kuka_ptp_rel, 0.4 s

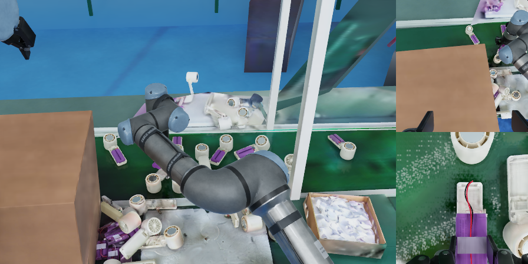R joints -56 -153 -31 -85 90 59, 799 84 87, 1 1 -100, -42 -91 -1, 37. L joints 71 -101 46 -61 -82 -16, 382 342 733, 46 -1 -89, -2 -100 0, 88. Camera -400 -29 1120, 80 -2 -60, -2 -100 0

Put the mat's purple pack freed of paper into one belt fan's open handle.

R: PTP_REL {A1 -1.04, A2 -3.71, A3 3.25, A4 0.45, A5 0.00, A6 -1.03}
R: GRIP(0.0)
